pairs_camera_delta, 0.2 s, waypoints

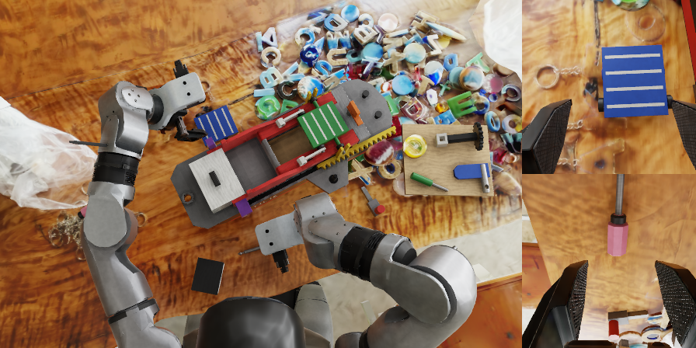R 86 96 785, 6 21 98, -30 -93 21, 47. L -114 -106 836, 54 -1 84, 35 91 -21, 70. Camera 846, 0 -23 -97

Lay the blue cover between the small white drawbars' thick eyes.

R: position x=-1 y=+1 z=+1 rotation rx=-0.4 ry=-0.2 rz=-0.3 grip=+1 | L: position x=+3 y=-1 z=-2 rotation rx=+0.6 ry=+0.2 rz=+0.3
